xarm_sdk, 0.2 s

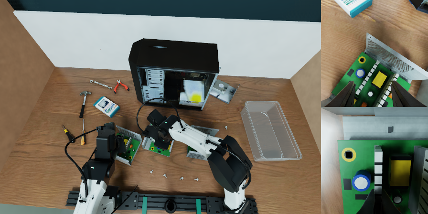R 266 63 58, 3 16 -99, 97 -26 -2, 6. L 242 268 153, 68 14 -72, 27 -96 7, 36. Camera 6 48 870, 50 3 -87, 6 -100 0
right.set_servo_cartesian([265.8, 63.2, 58.1, -179.1, -9.6, 74.9])
right.set_gripper_position(56)
left.set_servo_cartesian([241.8, 268.2, 152.7, 174.2, -43.5, 19.6])
left.set_gripper_position(331)

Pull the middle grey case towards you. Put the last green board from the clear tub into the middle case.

right.set_servo_cartesian([268.6, 68.1, 64.8, -178.9, -10.7, 74.3])
right.set_gripper_position(0)
left.set_servo_cartesian([241.9, 268.3, 152.8, 174.2, -43.5, 19.6])
